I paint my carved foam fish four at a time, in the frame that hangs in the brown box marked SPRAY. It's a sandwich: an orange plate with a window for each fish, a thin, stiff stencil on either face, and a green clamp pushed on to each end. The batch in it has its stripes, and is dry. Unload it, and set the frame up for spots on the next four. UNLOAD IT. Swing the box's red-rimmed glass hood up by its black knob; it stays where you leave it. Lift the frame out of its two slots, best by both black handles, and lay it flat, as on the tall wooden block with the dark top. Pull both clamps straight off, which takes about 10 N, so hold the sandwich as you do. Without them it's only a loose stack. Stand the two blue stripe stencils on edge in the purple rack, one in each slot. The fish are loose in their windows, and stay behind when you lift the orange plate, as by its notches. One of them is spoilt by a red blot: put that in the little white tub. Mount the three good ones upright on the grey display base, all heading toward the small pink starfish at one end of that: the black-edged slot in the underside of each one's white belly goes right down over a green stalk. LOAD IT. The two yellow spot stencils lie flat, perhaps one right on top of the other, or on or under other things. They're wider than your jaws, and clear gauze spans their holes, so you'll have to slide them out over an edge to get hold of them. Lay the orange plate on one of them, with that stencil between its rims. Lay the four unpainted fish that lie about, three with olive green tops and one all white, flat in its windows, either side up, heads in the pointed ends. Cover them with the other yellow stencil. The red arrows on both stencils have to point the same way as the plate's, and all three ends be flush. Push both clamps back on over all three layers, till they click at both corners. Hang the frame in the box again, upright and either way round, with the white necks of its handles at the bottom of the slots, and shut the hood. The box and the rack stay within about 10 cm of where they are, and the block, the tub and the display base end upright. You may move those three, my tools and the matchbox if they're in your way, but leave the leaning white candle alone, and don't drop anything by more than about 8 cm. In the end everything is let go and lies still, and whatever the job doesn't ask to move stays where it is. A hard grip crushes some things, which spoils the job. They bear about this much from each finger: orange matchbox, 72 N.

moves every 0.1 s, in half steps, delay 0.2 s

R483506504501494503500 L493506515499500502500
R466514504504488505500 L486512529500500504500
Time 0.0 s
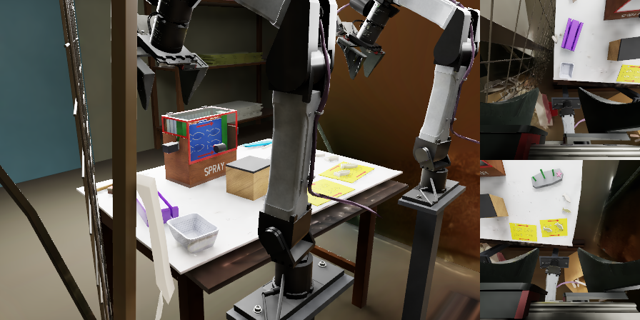C518 R591537553466588532570501571087 L464536433467588534573502568087

R432530509507476512495 L473526561499500509491
R405542503507464514495 L465538584500498512491
R376556489510450521494 L465554613500496514491
R357566482512440522500 L470562628500494514495
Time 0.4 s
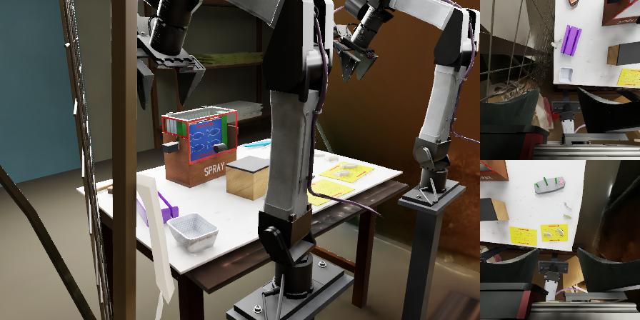C518 R582541557459585533564500577083 L460539442463586536574504567079

R352574476518430524495 L486566636504492517493
R349574479525426528500 L496568638505490518495
R357580486533422526495 L515568636508488517492
R364582489540420526500 L524566632511486516495
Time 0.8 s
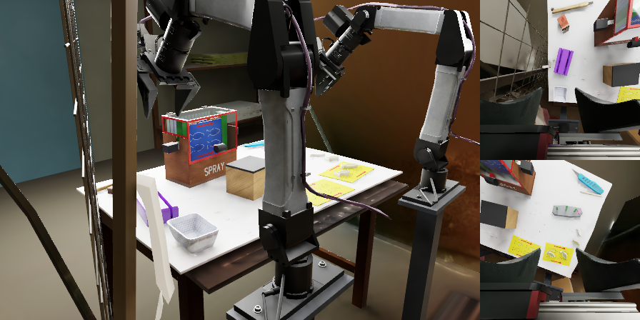C518 R560551558440574529540497591079 L457548464456581539575509566072

R379574491550420525494 L542568627514486516493
R391568492556422524500 L551570624516486515495
R408560488563426524495 L568570616517488514492
R418554487569430526500 L575572608518488512495
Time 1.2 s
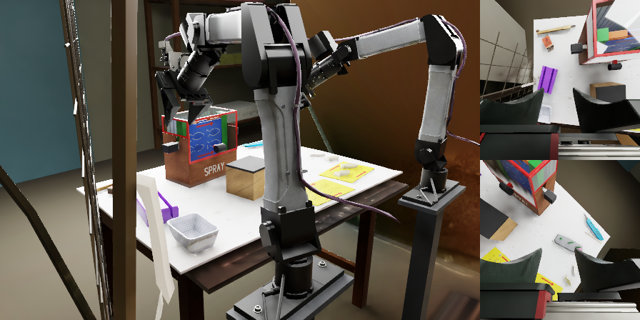C518 R537563561419555520507476597072 L463558489448572546573510567063

R429548480574434526495 L588572600522488510500
R434544477575438527500 L597572593523488508500
R441542474580444528500 L593566574522488507500
R444540473581448529500 L584560559520488506500
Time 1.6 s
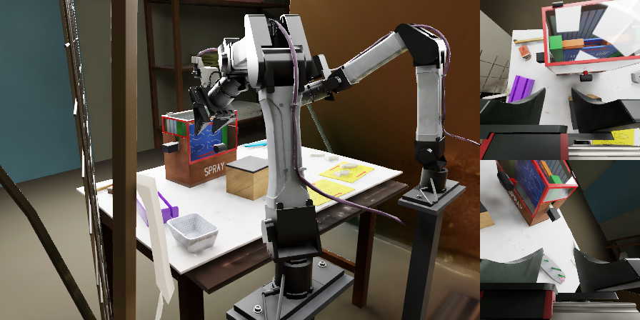C518 R521571563405530508485435574066 L480571513443560556573505569058

R446542477583456530500 L542548539514488504500
R446542480585460531500 L505540529508490503500
R455546478578468527500 L487526516503492502500
R463540476570474524500 L488514507501494503500
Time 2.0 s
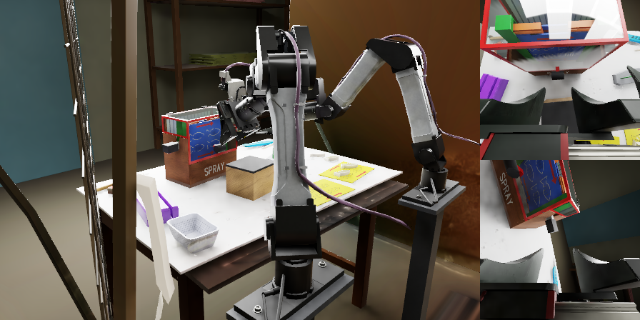C518 R512576564400509496490406534066 L492579522441554560571499570058

R458514480554482520500 L490502505503494502500
R450494485538488515500 L490498505503496502500
R460480488524492511500 L490498505
R474478493515494510500 L491498503
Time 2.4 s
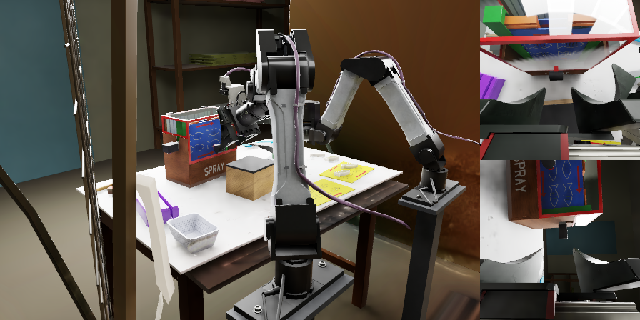C518 R507585562401503488496400506066 L492581522441554559571500571058

R485482497507496507500 L491500503
R488486497506496506500 L492502502
R489486498504496505500 L494500501
R489486498504496505500 L494498501
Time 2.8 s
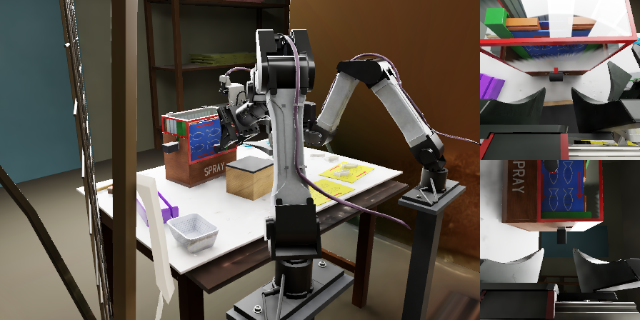C518 R505583561401502487498400501066 L491581523440553559570500571058

R491490496 L497496501
R496494495 L499496502
R496498495
R498500496
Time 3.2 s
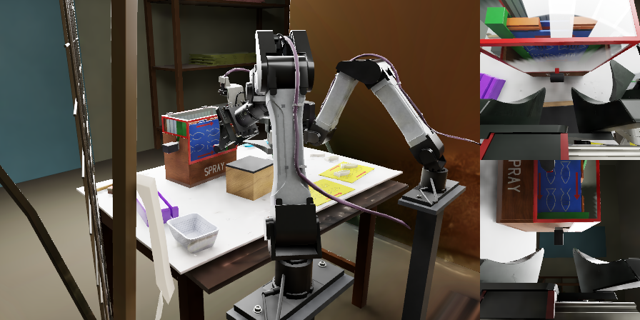C518 R503582561401500486500400500066 L491581523439553559570500572058

hold
hold
hold
hold
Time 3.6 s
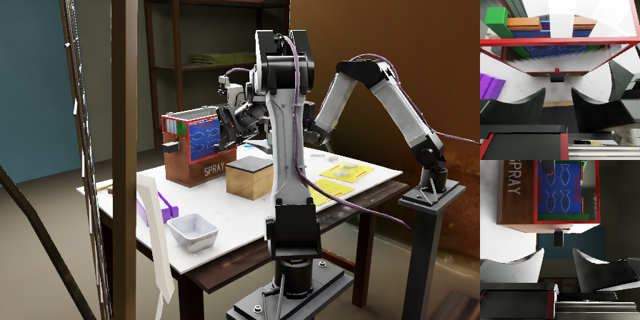C518 R503582561401500485500400500066 L491581523439553559570500572057

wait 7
R497500501 L498502503
R493500500 L494506506
R490500501 L490510508
R488502500 L489514510
R487504499 L487516513
R484506499 L487516516
R483506501 L486516517
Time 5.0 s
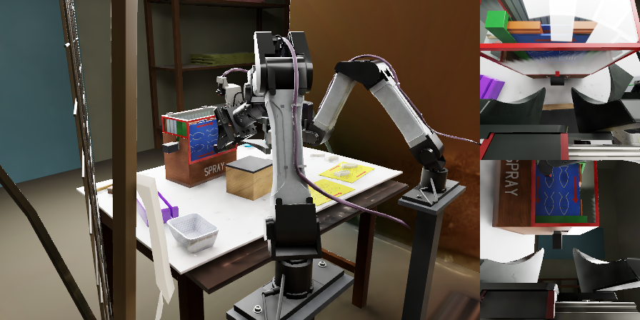C518 R501581560401499484502400499066 L489582524438553559569499573057

R483506504499502497500 L487518516
R482506505 L490518515
R481504507 L493516515
R482506505 L496514514
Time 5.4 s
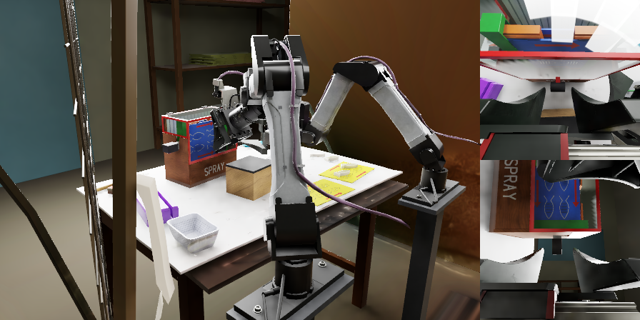C518 R498581559402499483501400499066 L486584527437552558568499574057

R484504506 L497514512
R488506507 L499512509
R490506508498504499490 L501510506
R491506506498504499490 L504508505
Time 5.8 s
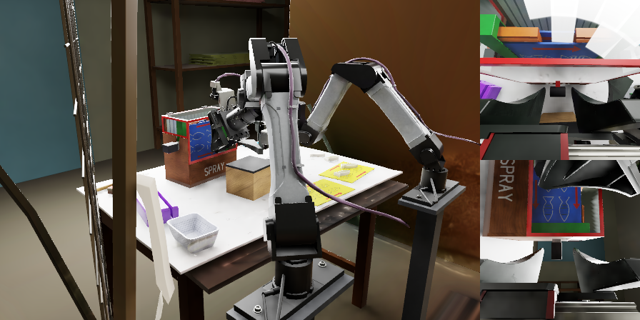C518 R495581559402499482501400498066 L484585528437552558568499574057

R491508506497504498488 L506506506
R490506505498504496494 L506506506
R493506507 L505506503
R496504507 L503504502
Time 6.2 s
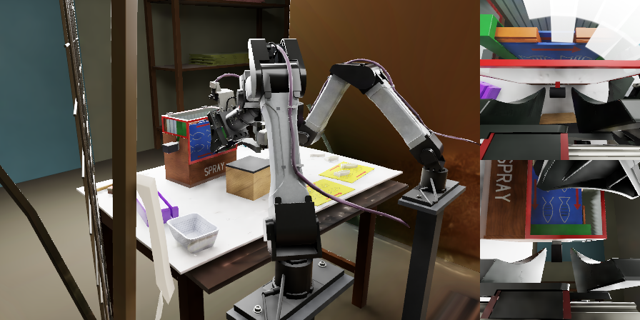C518 R493581559402499482501400498051 L484585529438553559569499573057

R500506507
R500506507
R500506507
R500506507
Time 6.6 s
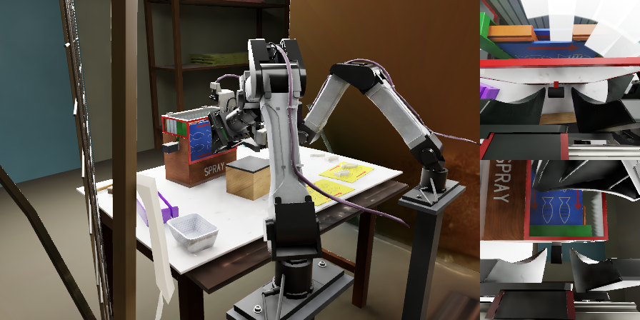C518 R493581559402499483501400499051 L485586529439553559570500572057

R501504506
R500502504
hold
hold
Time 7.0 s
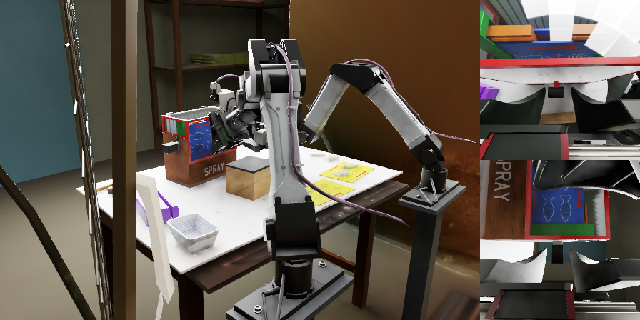C518 R493581560401500484500400499051 L485586529440553559570500572057

hold
hold
R500500500500500500460 L498500499502498501470
R500500500500500500460 L498500499502498501470
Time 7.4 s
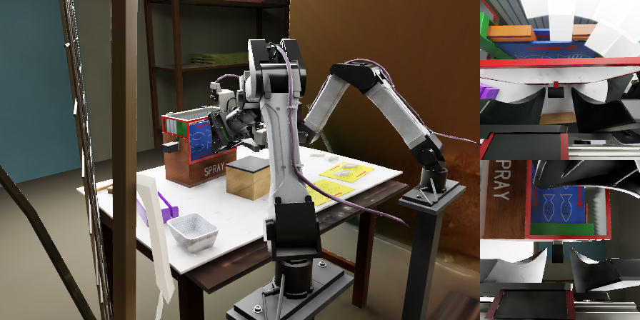C518 R493581560401500484500400499051 L485586529440553559570500572057

R501512498498500499476 L503496495502498501484
R504522498495500497488 L514488497503500499500
R508544495490500489488 L521474490505500503500
R509566494486500484488 L525456483507500504500
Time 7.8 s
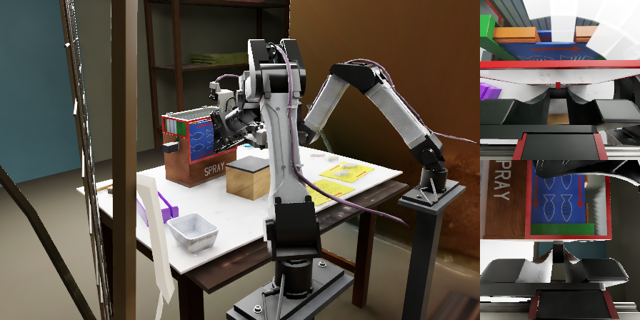C518 R493582560401500484500400499022 L484586528438553558569501573032

R512576493483500482490 L528434475509498508506
R512584493483500479490 L535410468512498510500
R512582493484500480490 L538384467516500513500
R512580493483500482490 L535370468516500515500
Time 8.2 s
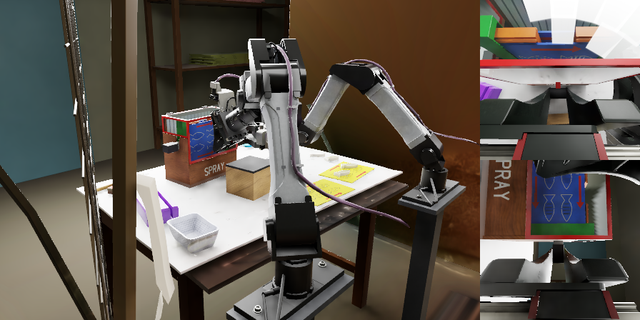C518 R493582560401500484500400499022 L484585528437551558568501573032

R512580493483500482490 L529362474518500516500
R512580493484500480490 L524352477520500517500
R512580489484498480490 L515342484521500519500
R512580489483498482490 L513358487520500517500
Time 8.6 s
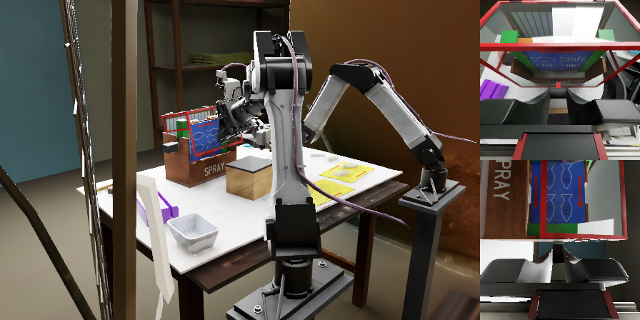C518 R493582560401500484500400499022 L487575525435548560568501573032

R511580486484496480490 L507346493523500520500
R511580486484496480490 L506356494521500519500
R512582482484494480490 L498338499524500522500
R512582482484496480490 L496342500525500521500
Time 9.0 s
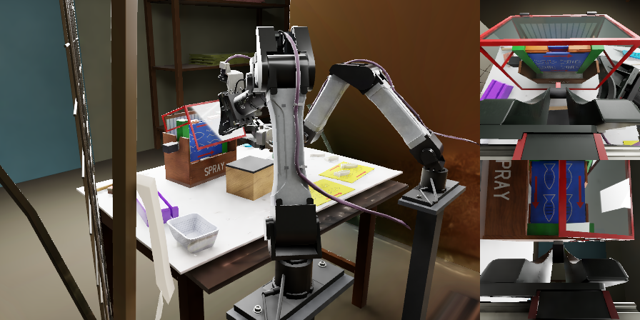C518 R493582560401500484500400499022 L488571524434546560568502573033

R512582482483496479490 L497350498524500518500
R514586475483492479490 L493336500526498519500
R515586474483492479490 L493342500526498519500
R515586474483492479490 L494350498527498517500
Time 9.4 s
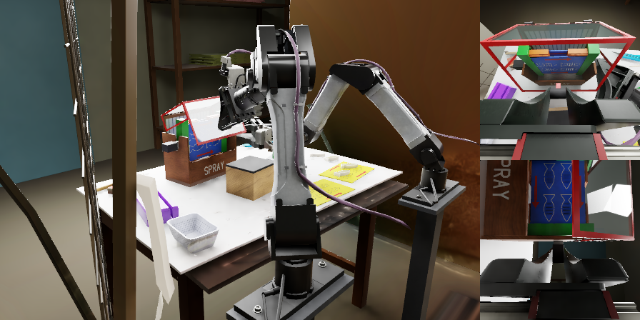C518 R492581560401500485500400499022 L488567525434544560569503573033

R516588468484488480490 L486342503529498518500
R517588466485488479490 L489348502528498516500
R517590466485486479490 L492354502528498516500
R518592457485484479490 L487348506531498515500
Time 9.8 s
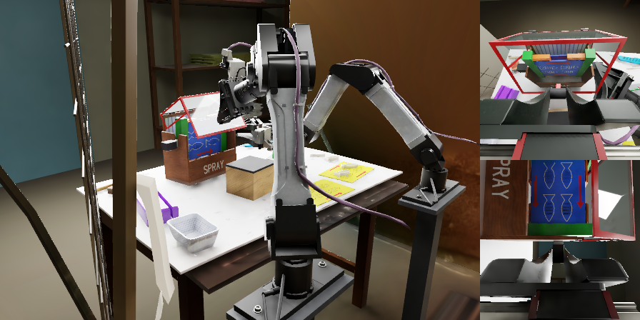C518 R492581561401499487501400501022 L487562526433541561569505572033

R518592454485482479490 L479338515532498516500
R518592454487482480490 L481348511531498515500
R518594450488480478490 L475356517530498512500
R520594451486480477490 L467380522526500512500
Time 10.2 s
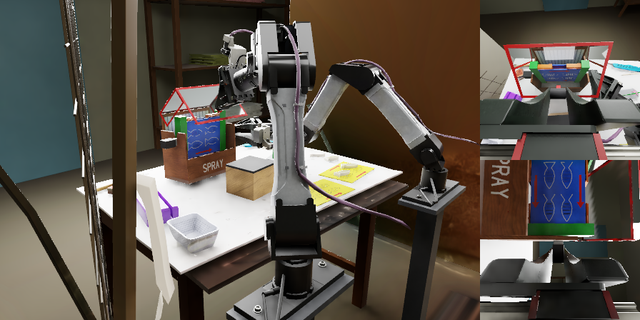C518 R492581562401499488501400501022 L485548528430532564569506572033

R519594453484480477490 L459388531524500511500
R518592457483484479490 L463418535517502511500
R517590459483486479490 L464438534513502509500
R517590459481486478490 L474456526510504507500
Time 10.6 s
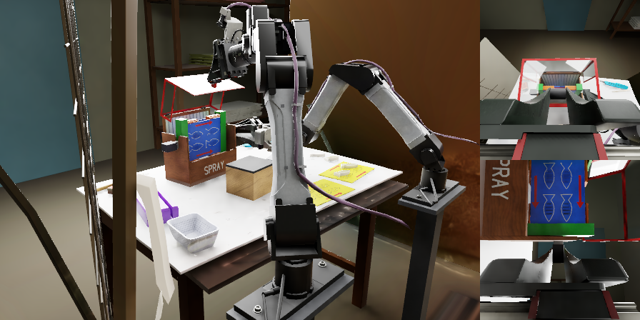C518 R492581560401500485501400499022 L480533532428522565567502574033

R517592459482486476490 L480466520508504505500
R516578468484488480490 L489478514507504504500
R516564475488490485490 L493482510506504502500
R515550481490492489490 L497488505
